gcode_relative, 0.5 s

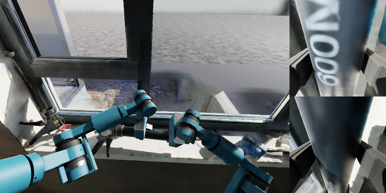R 541 -141 93, 41 12 -90, -91 12 -40, 55. L 564 11 85, 17 -2 -99, -98 13 -17, 54. Base. Camera 56 0 708, 81 -1 -59, 0 -100 1

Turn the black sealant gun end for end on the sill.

T1 G91 G1 X0.2 Y-0.1 Z0.3 A0.0 B0.0 C0.0 S71.7
T2 G91 G1 X0.2 Y0.0 Z0.4 A0.1 B-0.1 C0.2 S12.7
